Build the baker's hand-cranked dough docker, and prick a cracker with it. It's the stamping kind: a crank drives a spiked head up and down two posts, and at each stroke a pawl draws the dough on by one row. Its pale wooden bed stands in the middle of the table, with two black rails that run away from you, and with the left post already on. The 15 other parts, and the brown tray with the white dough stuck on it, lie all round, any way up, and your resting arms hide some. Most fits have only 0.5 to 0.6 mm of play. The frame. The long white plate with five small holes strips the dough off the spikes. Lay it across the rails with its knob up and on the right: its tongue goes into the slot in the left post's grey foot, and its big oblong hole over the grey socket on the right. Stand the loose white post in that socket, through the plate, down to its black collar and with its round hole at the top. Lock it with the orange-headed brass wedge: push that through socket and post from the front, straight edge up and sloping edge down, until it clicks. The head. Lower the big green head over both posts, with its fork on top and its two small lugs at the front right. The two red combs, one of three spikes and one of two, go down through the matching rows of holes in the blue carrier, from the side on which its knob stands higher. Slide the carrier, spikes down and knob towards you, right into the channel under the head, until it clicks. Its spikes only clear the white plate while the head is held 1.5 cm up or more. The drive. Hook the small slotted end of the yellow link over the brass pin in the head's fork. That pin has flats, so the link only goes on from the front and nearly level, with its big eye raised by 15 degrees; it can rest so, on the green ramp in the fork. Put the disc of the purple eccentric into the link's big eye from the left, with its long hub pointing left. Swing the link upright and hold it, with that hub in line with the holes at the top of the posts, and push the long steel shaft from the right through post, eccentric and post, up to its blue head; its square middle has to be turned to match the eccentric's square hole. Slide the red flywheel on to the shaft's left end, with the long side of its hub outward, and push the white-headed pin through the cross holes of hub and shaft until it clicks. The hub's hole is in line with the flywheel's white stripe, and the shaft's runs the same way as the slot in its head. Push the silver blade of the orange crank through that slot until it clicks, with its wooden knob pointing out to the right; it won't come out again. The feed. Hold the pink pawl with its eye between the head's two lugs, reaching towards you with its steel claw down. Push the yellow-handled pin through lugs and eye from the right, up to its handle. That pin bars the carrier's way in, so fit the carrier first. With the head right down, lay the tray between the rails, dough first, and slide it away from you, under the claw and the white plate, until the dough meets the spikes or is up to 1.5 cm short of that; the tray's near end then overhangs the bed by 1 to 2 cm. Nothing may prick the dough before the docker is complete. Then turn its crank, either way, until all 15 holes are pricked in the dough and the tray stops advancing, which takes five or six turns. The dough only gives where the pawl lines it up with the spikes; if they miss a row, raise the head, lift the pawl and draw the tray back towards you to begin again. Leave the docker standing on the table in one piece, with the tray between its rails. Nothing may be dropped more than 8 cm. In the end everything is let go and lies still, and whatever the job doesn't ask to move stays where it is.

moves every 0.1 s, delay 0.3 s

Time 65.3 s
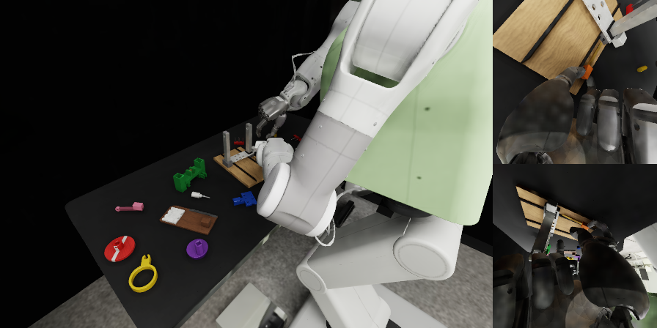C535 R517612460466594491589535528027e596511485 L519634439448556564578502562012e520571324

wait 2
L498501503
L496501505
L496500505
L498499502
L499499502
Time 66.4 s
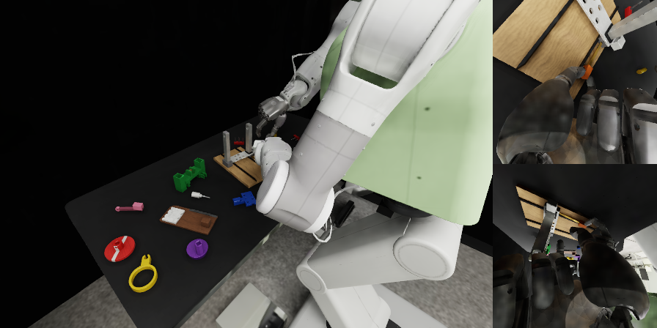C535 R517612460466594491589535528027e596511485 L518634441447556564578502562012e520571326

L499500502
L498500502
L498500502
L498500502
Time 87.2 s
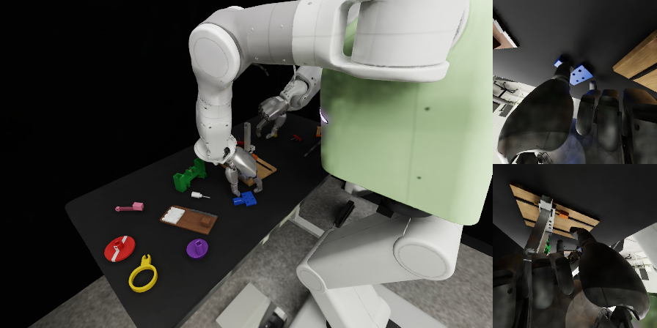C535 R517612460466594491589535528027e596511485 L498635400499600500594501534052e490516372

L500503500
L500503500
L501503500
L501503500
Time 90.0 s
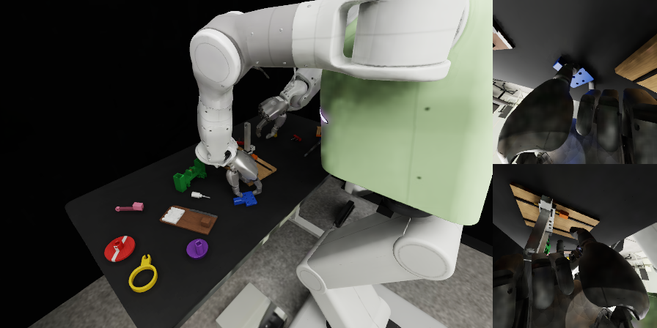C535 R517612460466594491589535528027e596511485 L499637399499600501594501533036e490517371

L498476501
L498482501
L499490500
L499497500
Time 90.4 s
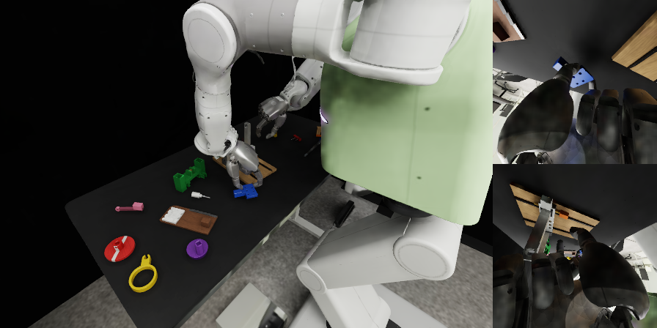C535 R517612460466594491589535528027e596511485 L499627399499600501594501533036e488508370

hold
hold
L501501504500495500490e500500500
L504502514501484500490e499501499
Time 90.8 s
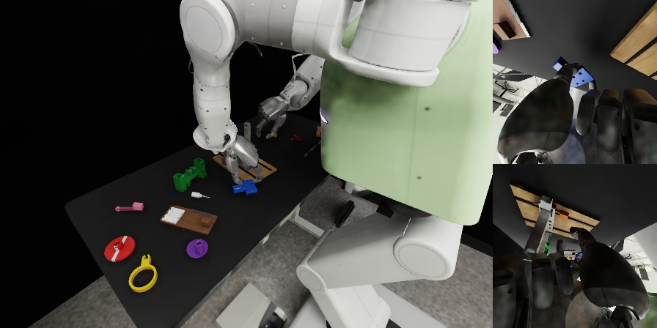C535 R517612460466594491589535528027e596511485 L499624399499600501594501533036e488505370

L504502523501472499490e498501497
L501502525500467499490e498502496
L499502520499470499490e498502496
L498501511498480499490e498501497
L499501503499493500490e499501499
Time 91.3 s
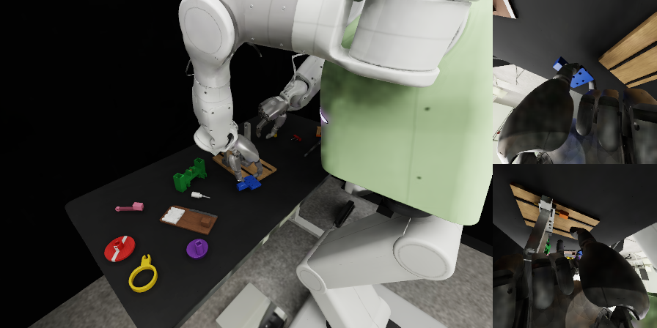C535 R517612460466594491589535528027e596511485 L500624407499600501579500561036e488505369

hold
hold
hold
hold
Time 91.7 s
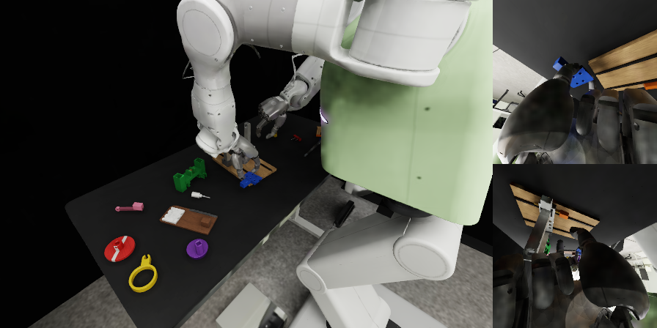C535 R517612460466594491589535528027e596511485 L499625411500600499563501578036e487505368

L501500505501497499490e500501500
L505500516503490499490e501502502
L508500528504482499490e502503504
L510500536505475498490e503504506
L508500539504469498490e504505507
L505502535502467498490e505506508
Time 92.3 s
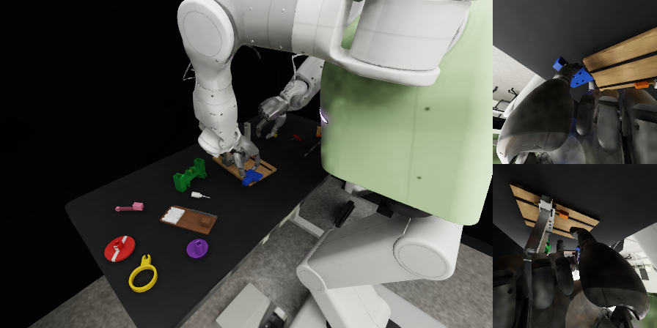C535 R517612460466594491589535528027e596511485 L501625416501600502553498585036e487506369

L502504528500466499490e505506508
L500506519498467499490e505506508
L499507509496471500490e505505507
L500507502494476501490e504504506
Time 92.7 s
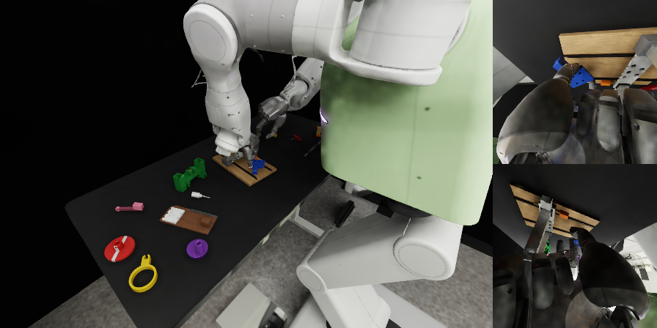C535 R517612460466594491589535528027e596511485 L503625432500600508507492599036e489508372

L501506499495482500490e503504505
L502504498497490500490e502502503
L501501499499497500490e501501501
hold
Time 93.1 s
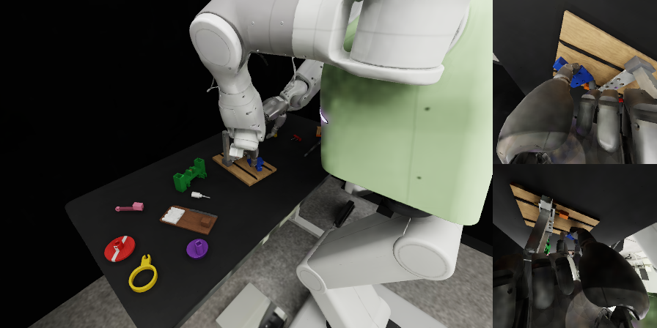C535 R517612460466594491589535528027e596511485 L502628436498600501465499594036e491510374

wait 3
L500501500
L500503500
L500504500
L501503500
L501502500
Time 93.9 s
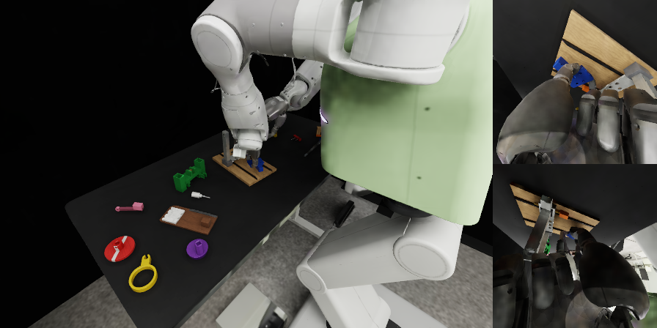C535 R517612460466594491589535528027e596511485 L503629435498600499460500592036e491511375

L500503500
L500504500
L500503500
L500503500
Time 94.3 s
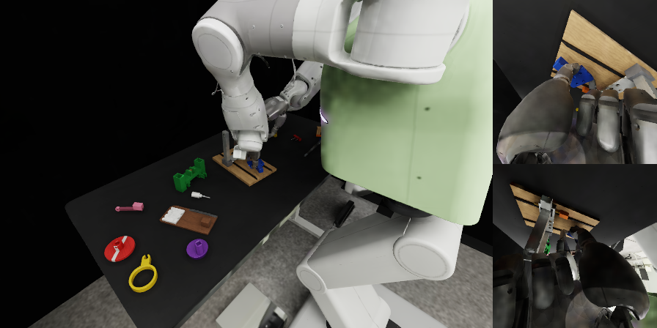C535 R517612460466594491589535528027e596511485 L503630435498600499460500592036e491512375

L500503500
L501503500
L501503500
L500503500e498505496
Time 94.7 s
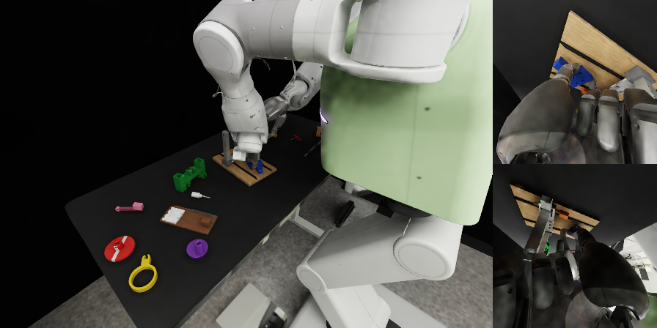C535 R517612460466594491589535528027e596511485 L503632435498600499460500592036e491513375

L500503500e498506496
L500503499
L500502500
L500503500
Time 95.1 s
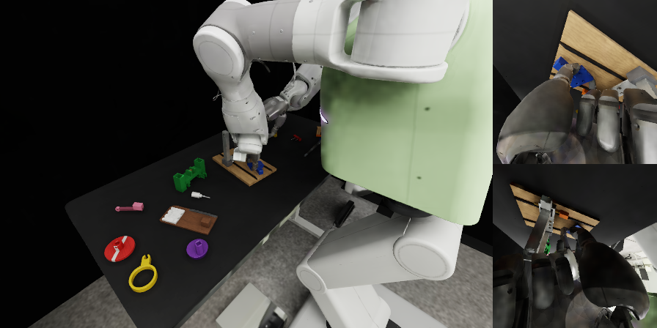C535 R517612460466594491589535528027e596511485 L503633435498600499460500592036e491514375

L500504500
L500503500
L501502500
hold
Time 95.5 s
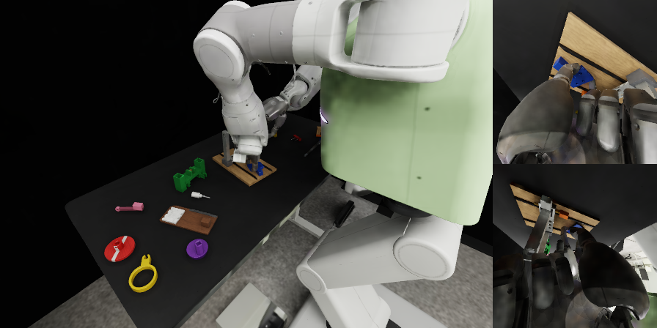C535 R517612460466594491589535528027e596511485 L503634435498600499460500592036e491515374

L500500500
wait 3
L500500500500500500514
L500500500500500500510
L499500499500500500516
L499500498500500500510
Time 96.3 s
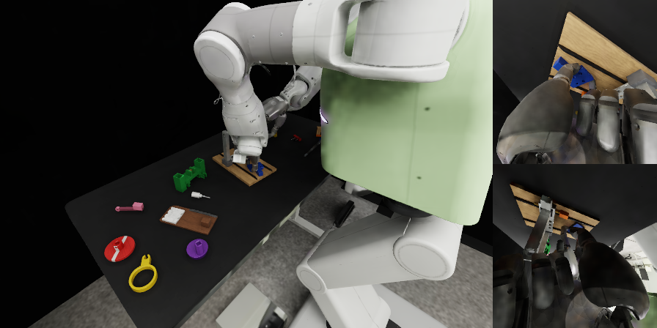C535 R517612460466594491589535528027e596511485 L503634435498600499460500592035e491516375

L499495499
L499490500
L499486500
L499484500
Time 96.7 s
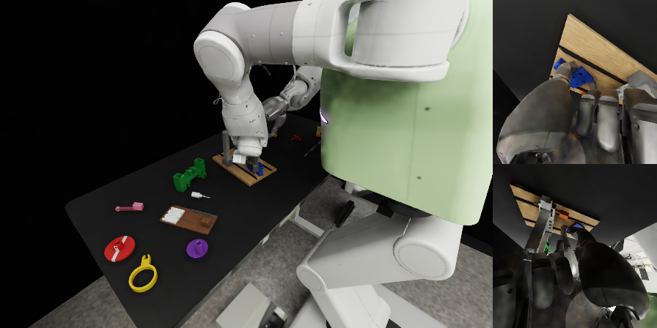C535 R517612460466594491589535528027e596511485 L503634435498600499460500592047e491515374

L498482501
L499481500
L499486500
L499491501
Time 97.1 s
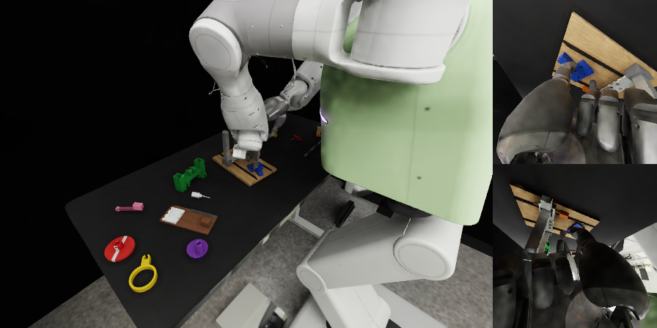C535 R517612460466594491589535528027e596511485 L503628435499600499460500592047e490510373

L499495500
L499498500
hold
hold
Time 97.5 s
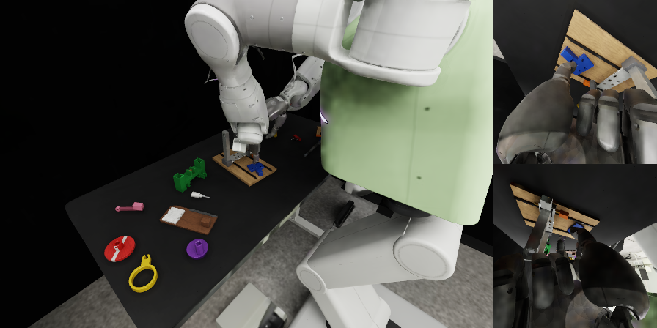C535 R517612460466594491589535528027e596511485 L503623435498600499460500592047e489506372

R510500513502501499500e507495503
R530500536506504496500e521487506
R533500539506505496500e524486507
R514499519502503499500e511494503
R502499504
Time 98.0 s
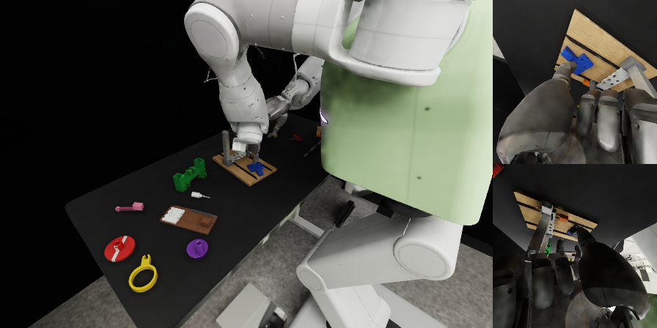C535 R521612465467594494590533528027e598510486 L503623435498600499460500592047e489506372

hold
hold
hold
R497503503502501499500e497500499
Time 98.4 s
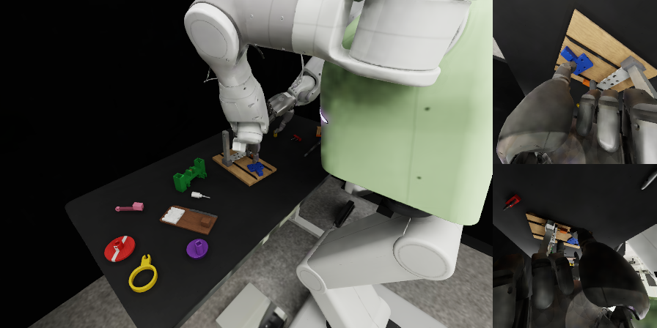C535 R526612472469595498592530526027e603507487 L503623435498600499460500592047e489506372

R489509512506503496500e489504497
R479516523511505494500e479509494
R469521529515507493500e470513490
R462521529516509492500e464518486
R458518525516511492500e463521482
R457514519516512493500e463523478
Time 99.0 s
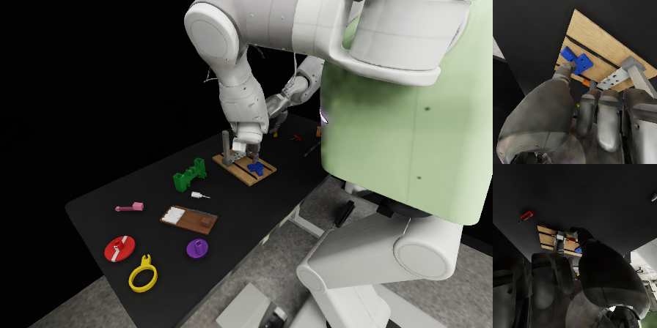C535 R520617481476596513595521523027e596510485 L503623435498600499460500592047e489506372

R459511510514512494500e466523475
R465508503511512495500e470522474
R473505497509511496500e476519476
R481503495506508497500e483514481
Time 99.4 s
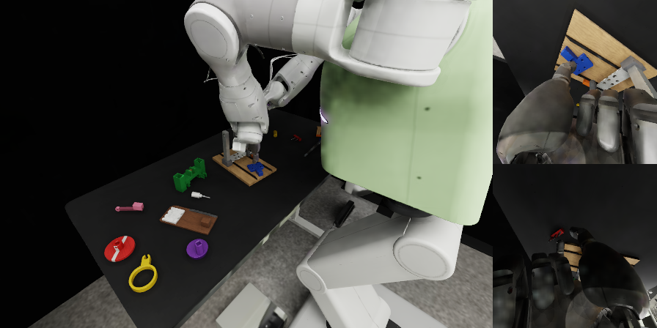C535 R502624492492591540600505508027e582518477 L503623435498600499460500592048e489506372

R490502495503505498500e490509488
R496501497e496503495
hold
hold
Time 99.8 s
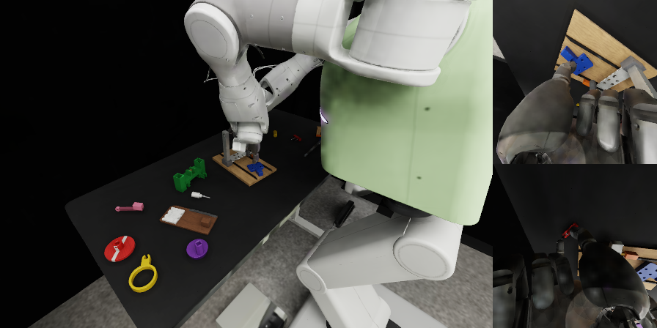C535 R491625492504586551600500493027e572525468 L503623435498600499460500592048e489506372

hold
hold
R500504501500500500536
R500508502500500500536
R501509502501500500516
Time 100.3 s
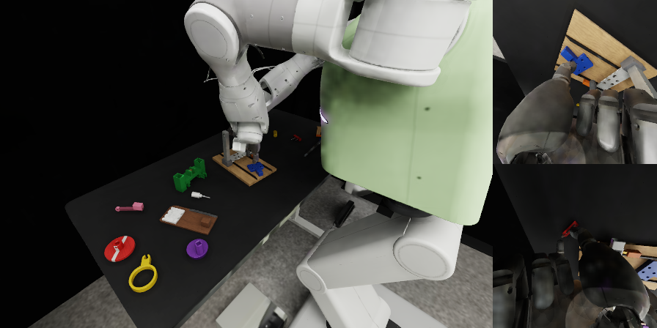C535 R491625492505586551600499492027e571526467 L503623435498600499460500592048e489506372

R501508502
R500505501
R500504501
R500505502
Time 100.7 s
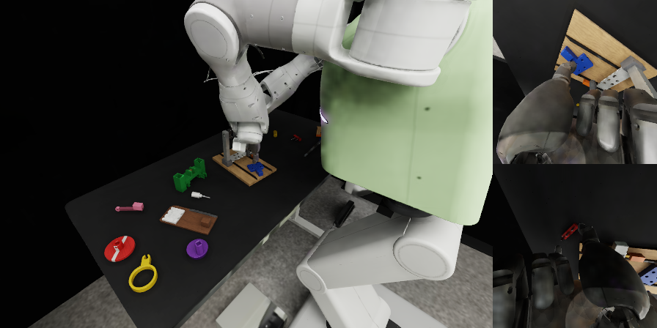C535 R491628492505585552600500492062e571529466 L503623435498600499460500592048e489506372

R500505501
R500505501
R500505501
R500504501
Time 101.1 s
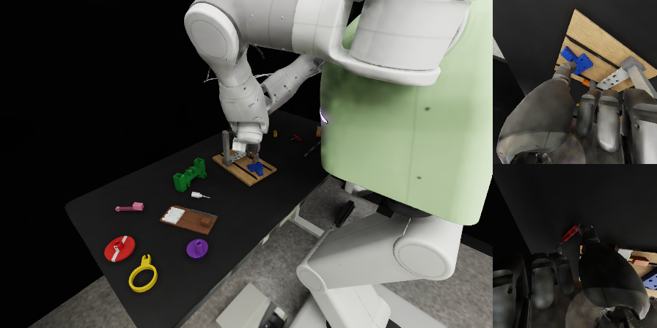C535 R491630493505585552600500492062e571531464 L503623435498600499460500592048e489506372

R500503501
R500504501e503508500
R500504501e504508499
R502504502
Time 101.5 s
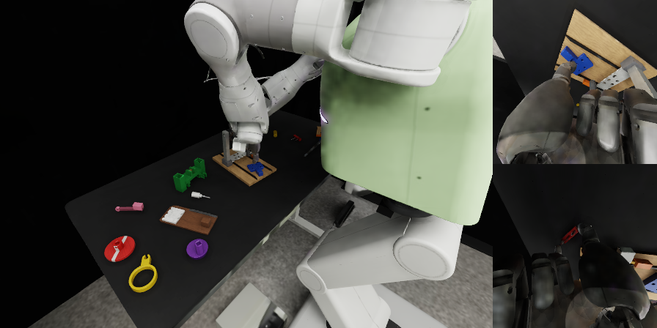C535 R491632494505585552600500492062e571533463 L503623435498600499460500592048e489506372

R501503501
R500503500
R500502500
R500502501
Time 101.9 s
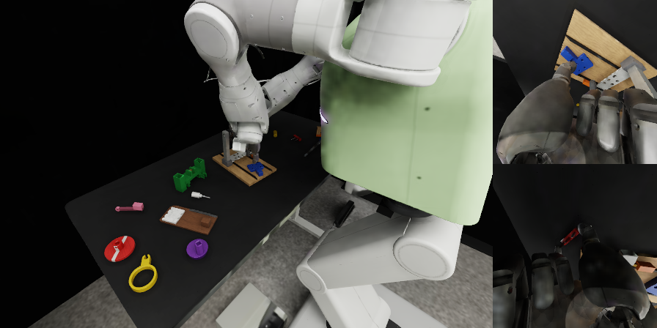C535 R491634494505585552600500492062e571536463 L503623435498600499460500592048e489506372

R500503501
R500504501
R500502500
R500501500
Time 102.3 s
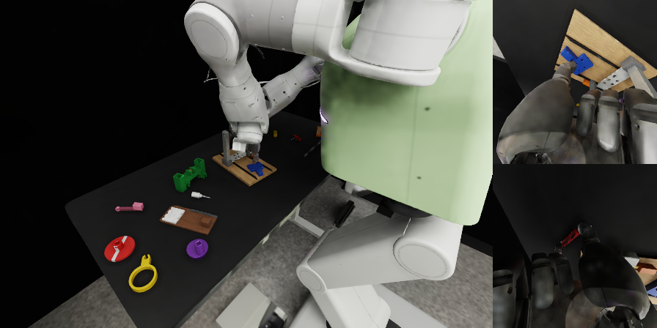C535 R491635495505585552600500492062e571537462 L503623435498600499460500592048e489506372

hold
R500501500
R500501500
hold
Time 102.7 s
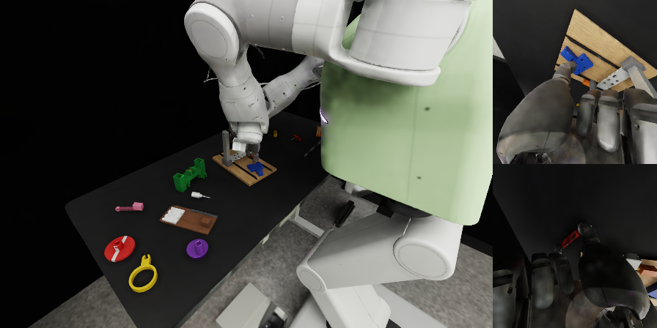C535 R491635495505585552600500492062e571538461 L503623435498600499460500592048e489506372

hold
hold
hold
R500501500501499500490
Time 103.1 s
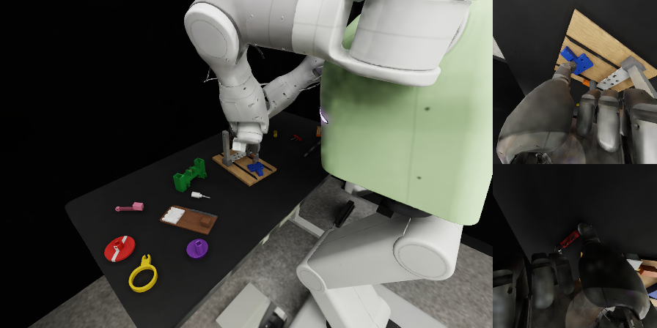C535 R491636495505585552600500492062e571538460 L503623435498600499460500592048e489506372

R499501499501499499490
R499501499501500500486
R499501498501500500490
R500501499500500500460
R500501500500500500460
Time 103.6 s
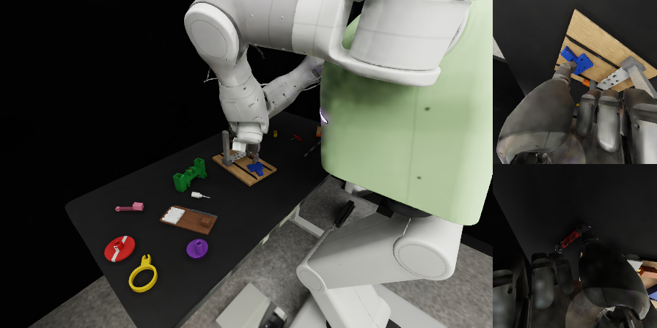C535 R490636495504585553600499493051e571539460 L503623435498600499460500592048e489506372

R501500500500500500460
R501500500500500500460
R501500501500500500460
hold
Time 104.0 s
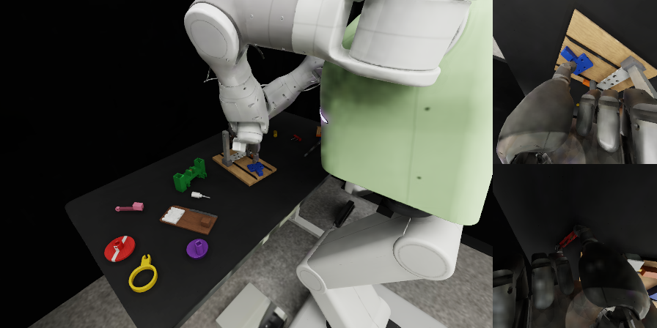C535 R490636494504585553600500493045e571539460 L503623435498600499460500592048e489506372

hold
R500489500
R500478500
R499464504
R499456503
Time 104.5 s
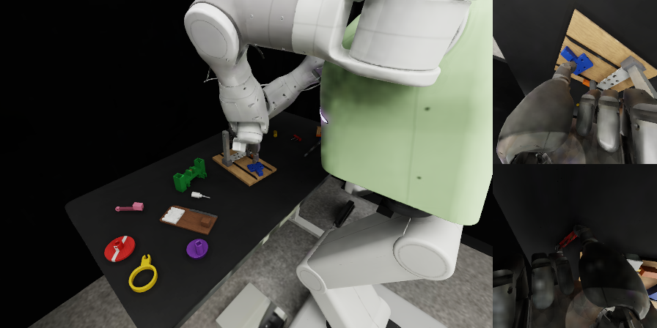C535 R491635494504585553600499493045e571537461 L503623435498600499460500592048e489506372

R499461504
R500470503
R500484501
R499495502
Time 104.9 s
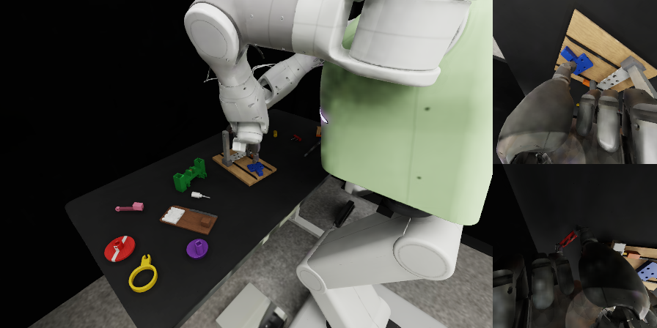C535 R491621494504585553600499493045e573525469 L503623435498600499460500592048e489506372

hold
hold
hold
hold
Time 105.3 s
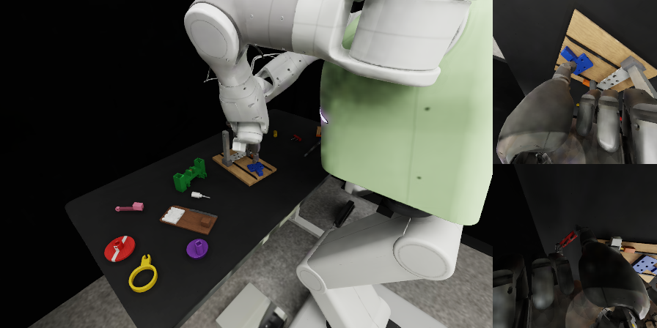C535 R491615495504585553600499493045e575520472 L503623435498600499460500592048e489506372

R503502498498500500490e502500502
R510509494492500502490e509502507
R519515489485501504490e519504514
R527517485479501506490e529506519
R531513481475502509490e538506522
R533505479473504513490e545506522
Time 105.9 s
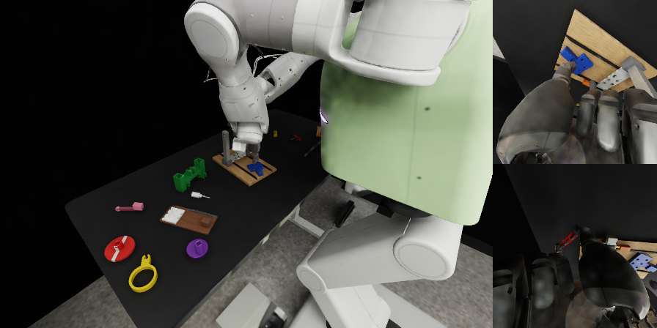C535 R493618492502589545600501493045e578520474 L503623435498600499460500592048e489506372

R532493481472506516490e551505520
R531481485473507519490e555503517
R529470490476508522490e556501512
R527462497480510523490e556499508
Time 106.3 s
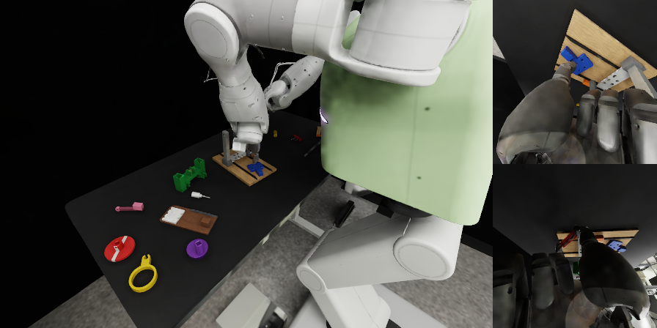C535 R506621482487599507598514487045e595523483 L503623435498600499460500592048e489506372

R526458504484511522490e552498503
R524458508487510520490e547496500
R521462509491509517490e538496497
R517471508494507513490e528496497
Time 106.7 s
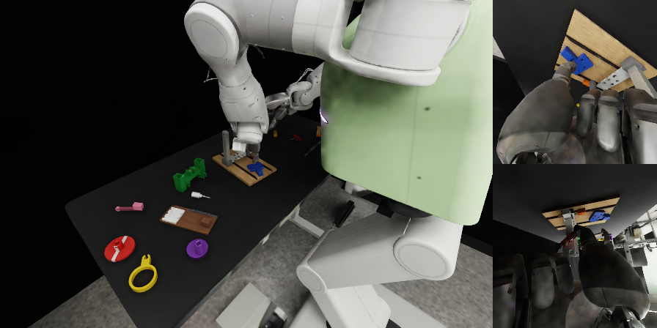C535 R518607478453586478586538466044e618523488 L503623435498600499460500592048e489506372

R511483506497504508490e516498498
R504494503e506499499
hold
hold
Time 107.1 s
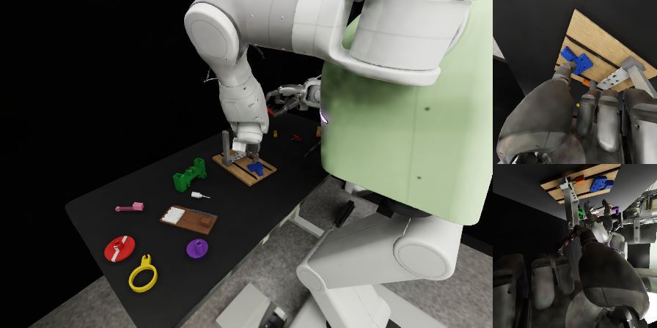C535 R525592480432569474571551451044e632522487 L503623435498600499460500592048e489506372

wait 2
L505502500500499497500e499503499
L521506501500496489500e497512495
L540509502499491478500e494524489
L553508504499487469500e493533483
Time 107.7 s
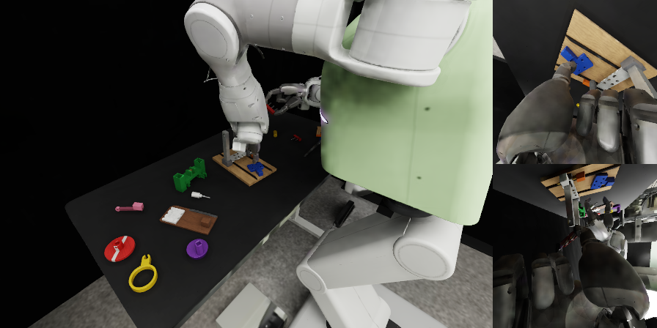C535 R526591481431568475570552451044e634521487 L503623435499600499460501591048e489507371

L557501508501485462500e494540477
L552492513503482458500e496543472
L538483516505478458500e499543468
L520476517507476459500e502540465
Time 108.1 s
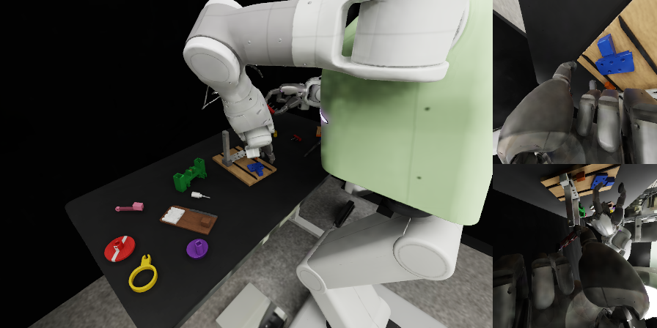C535 R526591481431568475570552451044e634521487 L522625437537593502450518584048e487517366

L500475516509476462500e505536465
L483477512510476468500e507530467
L474482506508478475500e507523471
L474488502506483482500e506516477
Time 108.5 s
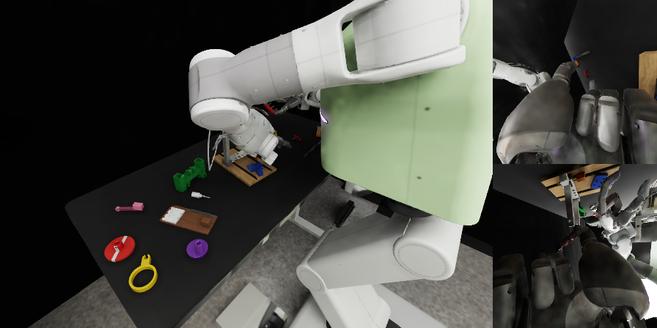C535 R526591481431568475570552451044e634521487 L535615446580551531444545569048e487534352

L483494499504490490500e504509487
L494499499501497497500e501503495
hold
hold
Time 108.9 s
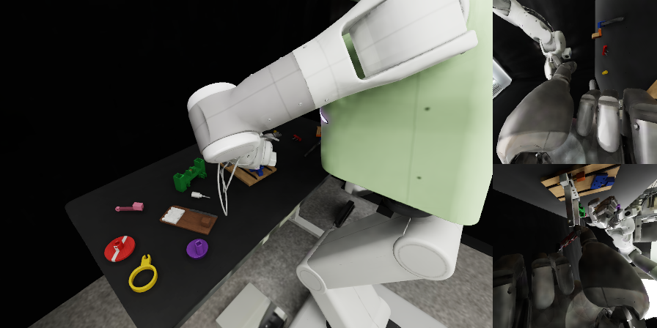C535 R526591481431568475570552451044e634521487 L525607449579518559443557559048e489543341

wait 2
L502498504501499497500e503504501
L506493515503496488500e509514504
L510486526505492477500e518525508
L509482531508488468500e527532509
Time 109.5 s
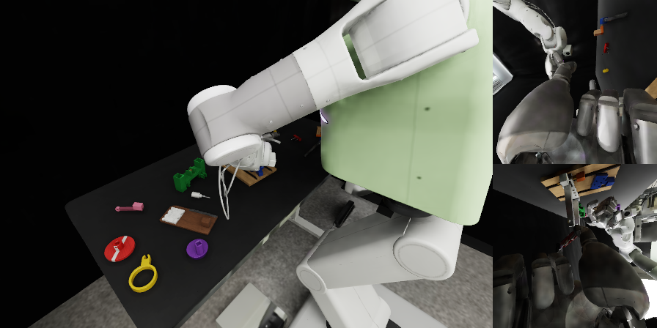C535 R526591481431568475570552451044e634521487 L525607449578516560443558558048e491545341

L502482531509484463500e533535509
L493486525509482462500e537534506
L484494516509481465500e537530504
L482501507506483472500e531522502
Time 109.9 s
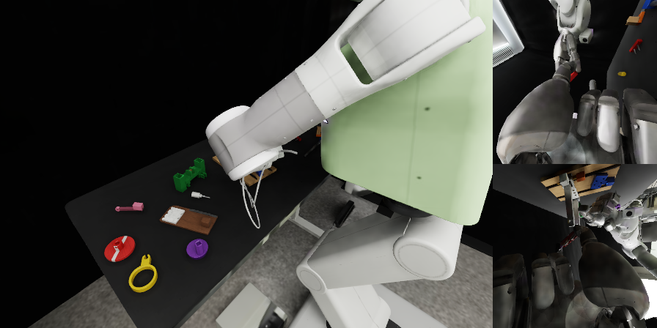C535 R526591481431568475570552451044e634521487 L526600460567480572460572557048e499555343

L489503502504490483500e519512500
L496502500502497494500e507505500
hold
hold
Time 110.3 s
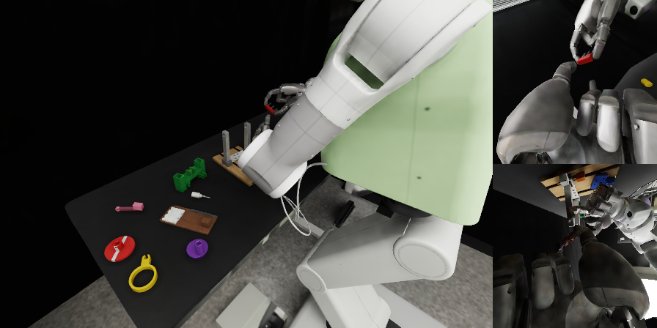C535 R526591481431568475570552451044e634521487 L519598466530448580481579559048e512566345

hold
hold
L504494508500500500481
L508488516500500500481
L509486519500500500494
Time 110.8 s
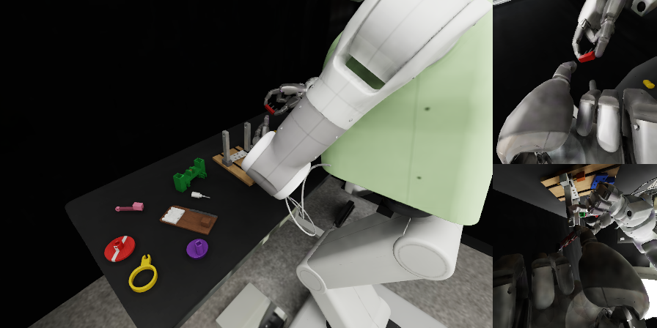C535 R526591481431568475570552451044e634521487 L519598466527446580482579559048e514567346

L508487519
L506489514
L504493510e507503504
L502496507e508504502
